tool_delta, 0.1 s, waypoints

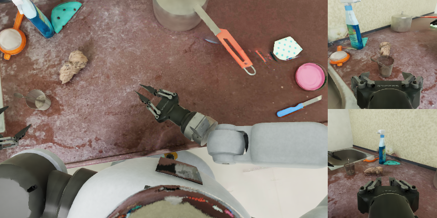R -69 860 203, -76 30 57, 60 0 80, 21. L -444 926 136, 53 49 69, 79 0 -61, 92. Camera 1003, 0 99 17, 100 0 0

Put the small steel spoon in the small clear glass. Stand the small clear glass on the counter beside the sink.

R499500500500500500501 L500499493500500501501
